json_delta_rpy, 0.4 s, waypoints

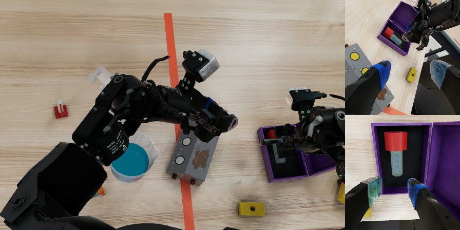R 255 -212 73, 15 -10 -98, 3 -99 10, 31. L 277 -40 190, 3 -89 -45, -73 -32 60, 50. Camera 1 202 865, 37 -20 -91, -8 -98 18

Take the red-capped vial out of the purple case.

{"right": {"position": {"x": 3.9, "y": 2.3, "z": -6.8}, "rotation": {"roll": 0.0, "pitch": 0.7, "yaw": 0.7}}, "left": {"position": {"x": 3.7, "y": 4.3, "z": 3.4}, "rotation": {"roll": -0.5, "pitch": 1.0, "yaw": 1.1}}}
